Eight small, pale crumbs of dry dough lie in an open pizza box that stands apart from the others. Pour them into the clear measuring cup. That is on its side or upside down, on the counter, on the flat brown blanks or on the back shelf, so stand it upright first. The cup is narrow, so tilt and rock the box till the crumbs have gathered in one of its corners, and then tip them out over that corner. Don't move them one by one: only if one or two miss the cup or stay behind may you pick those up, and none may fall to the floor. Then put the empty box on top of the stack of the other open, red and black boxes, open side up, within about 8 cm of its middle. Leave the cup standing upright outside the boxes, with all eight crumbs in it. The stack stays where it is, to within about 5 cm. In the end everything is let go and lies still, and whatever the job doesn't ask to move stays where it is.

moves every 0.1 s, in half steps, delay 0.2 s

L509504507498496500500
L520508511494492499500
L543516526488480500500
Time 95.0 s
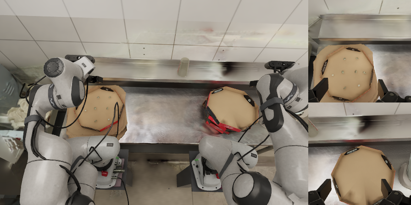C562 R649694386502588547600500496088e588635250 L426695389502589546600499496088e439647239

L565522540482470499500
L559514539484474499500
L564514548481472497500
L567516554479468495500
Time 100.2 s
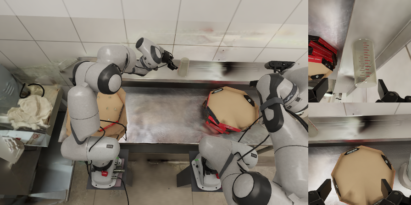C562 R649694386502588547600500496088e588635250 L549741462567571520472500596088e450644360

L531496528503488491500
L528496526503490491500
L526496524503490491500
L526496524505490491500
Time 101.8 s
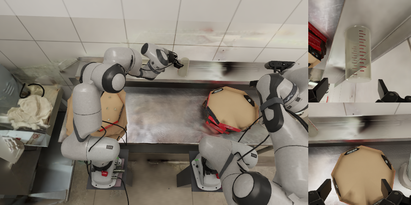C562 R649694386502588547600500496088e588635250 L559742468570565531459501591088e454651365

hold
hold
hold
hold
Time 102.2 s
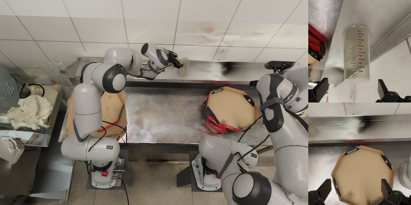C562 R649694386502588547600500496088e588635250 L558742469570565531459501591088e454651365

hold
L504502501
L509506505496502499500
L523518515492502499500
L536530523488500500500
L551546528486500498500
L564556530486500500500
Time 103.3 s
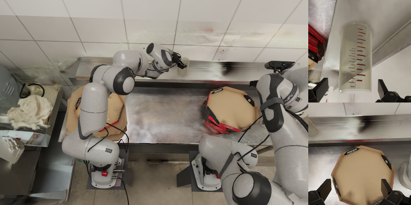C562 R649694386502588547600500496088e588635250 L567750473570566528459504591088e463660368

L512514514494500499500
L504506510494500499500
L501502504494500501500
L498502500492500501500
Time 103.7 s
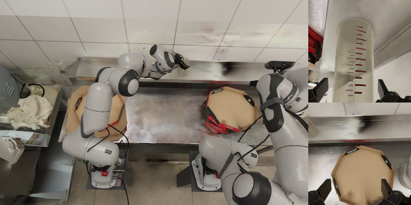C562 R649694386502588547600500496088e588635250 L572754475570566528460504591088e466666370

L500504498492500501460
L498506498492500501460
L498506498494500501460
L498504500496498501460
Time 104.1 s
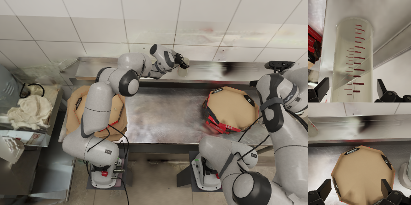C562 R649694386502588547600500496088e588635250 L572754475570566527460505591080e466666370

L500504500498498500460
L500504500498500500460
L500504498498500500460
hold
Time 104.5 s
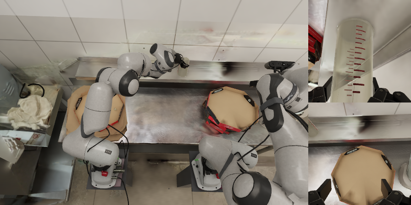C562 R649694386502588547600500496088e588635250 L572754475570566527459506591067e466666370

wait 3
L499494494
L499484492
L500470486
L499454480
L499446478
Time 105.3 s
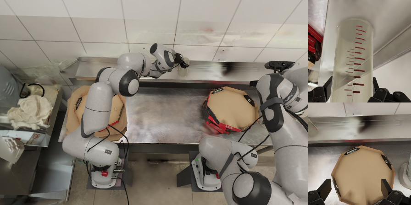C562 R649694386502588547600500496088e588635250 L572754475570567526459507591067e466666370

L494440477
L492452477
L489464480
L487476482
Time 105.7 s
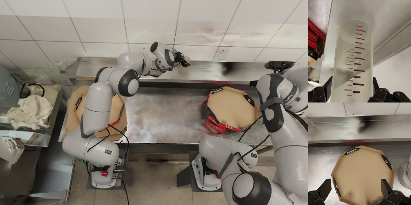C562 R649694386502588547600500496088e588635250 L573749475571566526459508591067e466665370

L487482484
L486484486
L486482488
L488482488
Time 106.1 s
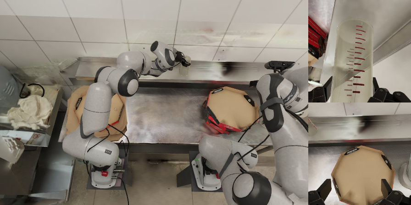C562 R649694386502588547600500496088e588635250 L573748474570566526460508591067e466663369

L491484491
L493490493
L495498497
hold
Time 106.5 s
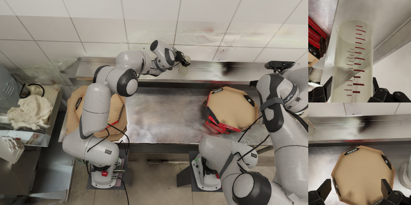C562 R649694386502588547600500496088e588635250 L572746472570567526460506591067e465660367

L503504504
L505502503
L507500505
L507500505
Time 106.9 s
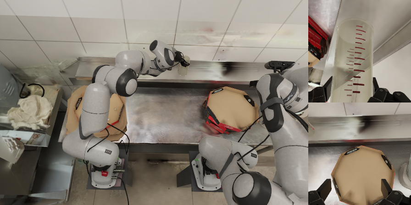C562 R649694386502588547600500496088e588635250 L571746472569567526459507591067e465659367

L507500505
L507500505
L507500505
L507500505
L502498500503502504490
L497496494501504508490
L484492478501508522490
L470488464499512535490
L455484448497516545490
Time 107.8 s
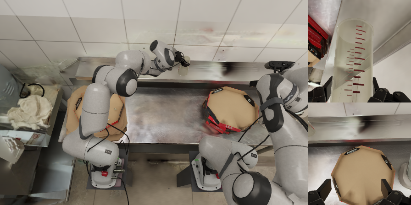C562 R649694386502588547600500496088e588635250 L571746471569568526460506591067e466658366

L444482438496516553490
L432490430495514558490
L426500427495512559490
L423508425493512560490
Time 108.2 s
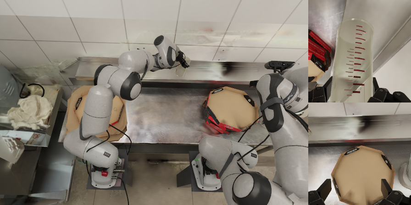C562 R649694386502588547600500496088e588635250 L569744466558579521469498595067e470654361

L421514425495512559490
L420518428495512559490
L420522430497512559490
L420534432497512559490
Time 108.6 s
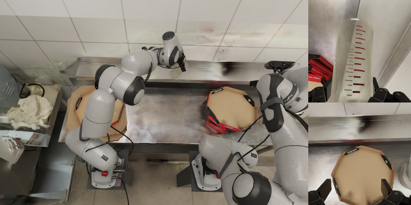C562 R649694386502588547600500496088e588635250 L563745457536592515479492598067e473649354

L421544434497510559490
L421558438499510559490
L424566441499510557490
L437554459501506544490
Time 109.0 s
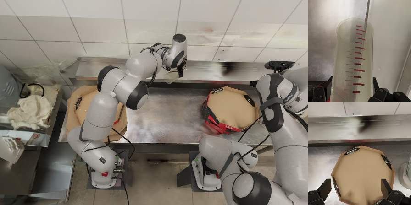C562 R649694386502588547600500496088e588635250 L555751447512599511491490599067e477647350

L442562467502504540490
L443570473502504540490
L441574473502504540490
L445582472503506542490
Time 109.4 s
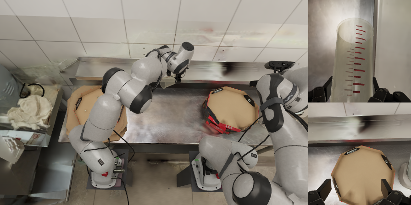C562 R649694386502588547600500496088e588635250 L550758440495599510500490599067e481648347

L447584472505506542490
L447586474505506542490
L457562485505502532490
L457560487505502532490
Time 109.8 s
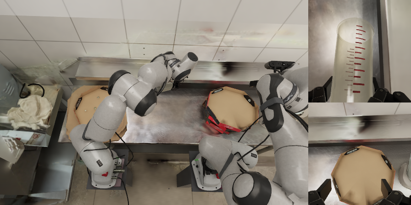C562 R649694386502588547600500496088e588635250 L544772433477597510508492599067e487653347

L453560487507504533490
L451568486508506539490
L460554492507504533490
L464558490507504533490
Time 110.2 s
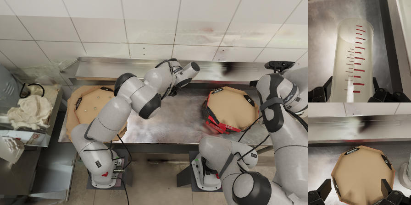C562 R649694386502588547600500496088e588635250 L540783428466593511514494599067e492658347

L462562492508504535490
L458568491508506537490
L465554497509504531490
L465558497509506533490
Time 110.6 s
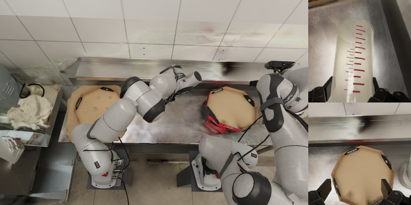C562 R649694386502588547600500496088e588635250 L537792424456589511518496598067e496664346

L465556497509506533490
L465554497511506533490
L470550501511504531490
L472542504512504526490
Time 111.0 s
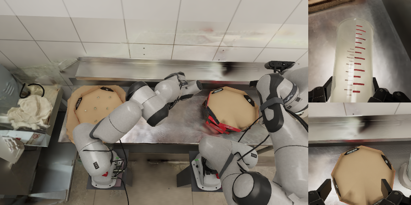C562 R649694386502588547600500496088e588635250 L533804419445582513524500597067e502673345

L477532510512502522490
L478522514511502518490
L480514515511500517490
L480510517510500515490
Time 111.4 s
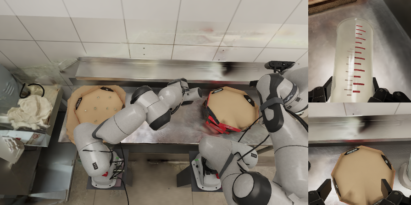C562 R649694386502588547600500496088e588635250 L530813416438577515527502596067e505681344

L482508515510500515490
L482508515510500513490
L482512515510500511490
L482514515510498511490
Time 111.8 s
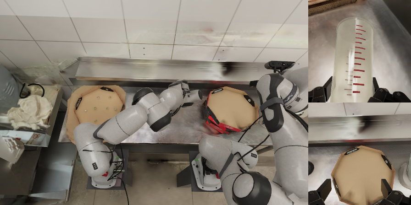C562 R649694386502588547600500496088e588635250 L530815416435575516528503596067e506685344

L482512515509498509490
L484508517509498509490
L484508517509498509490
L484508517509498507490
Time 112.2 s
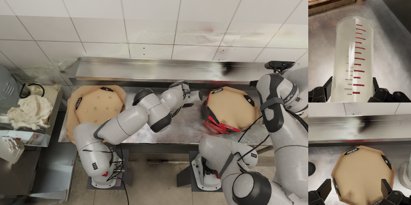C562 R649694386502588547600500496088e588635250 L530816416434574517528504596067e507686344

L484508515509498507490
L484508515509498507490
L486508514509498507490
L489508510507498505490
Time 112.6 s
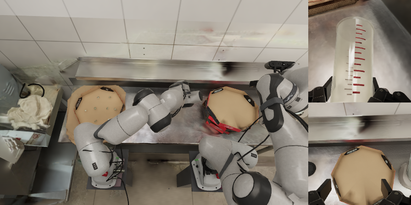C562 R649694386502588547600500496088e588635250 L529816416434573517528503596067e507687344

L493508505
L496508503
L498508500
L498508500
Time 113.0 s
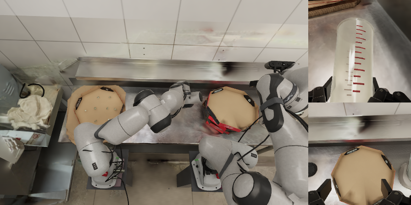C562 R649694386502588547600500496088e588635250 L528816418431570519527501596067e507689344

L498508500
L498508500
L498508500
L498508500
L498508500
L498508500
L498508500
L498508500500500498521
L498508500500502498521
L498508500500502498521
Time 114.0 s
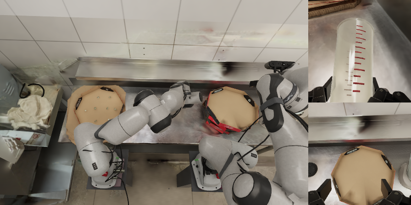C562 R649694386502588547600500496088e588635250 L528816418431570519527500596067e507689344

L500504502500502498514
L505496503499500496505
L509488503
L507486503
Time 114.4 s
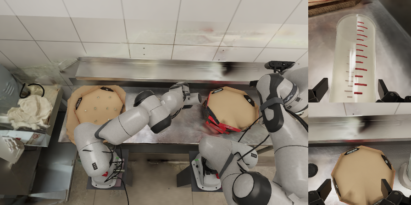C562 R649694386502588547600500496088e588635250 L527819417431570519527501596088e507691344

L504488499
L499490496
L497492494
L497496492
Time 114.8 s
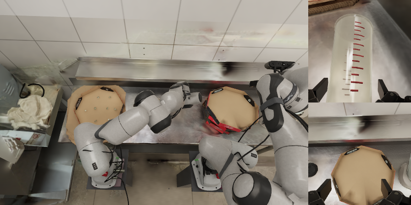C562 R649694386502588547600500496088e588635250 L528818418432570520528500596088e507690344

L494498491
L494500491497500496500
L496500490494500491500
L497500492493500479500
